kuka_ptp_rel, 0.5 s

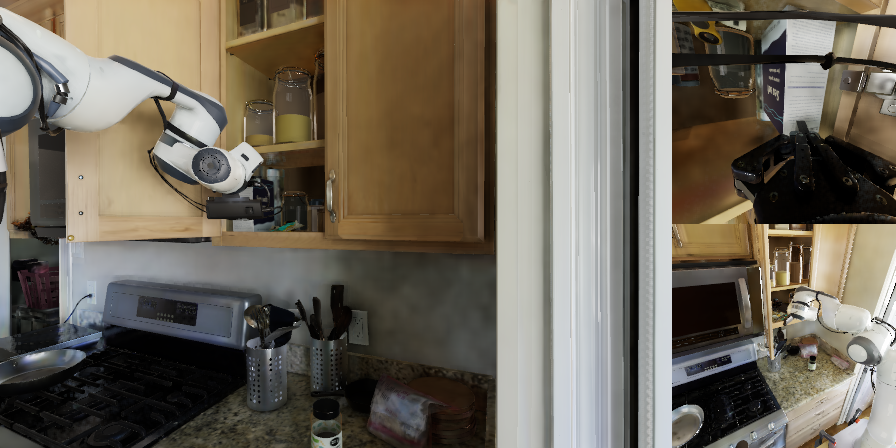R joints 13 16 0 -84 118 159 -119, 812 207 654, 85 53 0, -53 85 -1, 0. Camera 42 -482 546, 89 45 -1, 45 -89 0

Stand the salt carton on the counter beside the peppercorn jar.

PTP_REL {A1 -0.01, A2 4.74, A3 -0.74, A4 6.58, A5 -2.07, A6 2.99, A7 2.76}
GRIP(0.1)
